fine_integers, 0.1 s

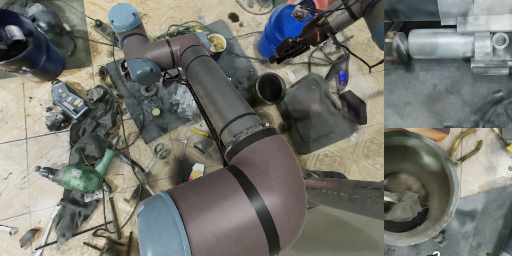R 517 -91 281, 0 38 -92, -1 92 38, 41. L 606 362 130, -3 -14 -99, -91 41 -3, 0. Camera 246 367 781, 17 -16 -97, -25 -96 11
51726,-9093,28076,-116,30761,6151,4083,60576,36190,12978,16470,-25498,1553,0

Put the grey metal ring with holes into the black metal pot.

51712,-9093,28085,-121,30756,6143,4040,62186,40926,11607,16033,-26595,513,4116
